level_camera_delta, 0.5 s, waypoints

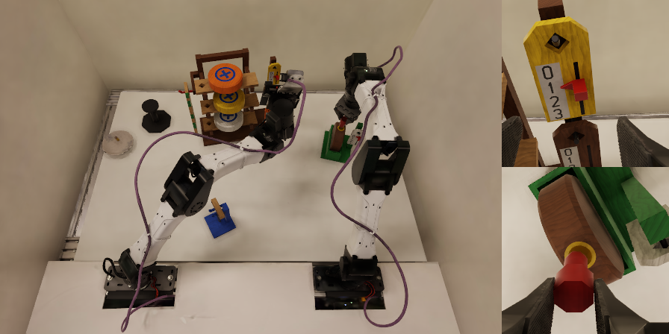R 329 797 659, 28 90 34, 72 5 -70, 22. L 88 679 690, -4 -13 99, 99 12 5, 60. Camera 964, 1 86 50, 100 -1 0

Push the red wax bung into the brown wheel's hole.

R499510497496500500478 L499498500500500500501
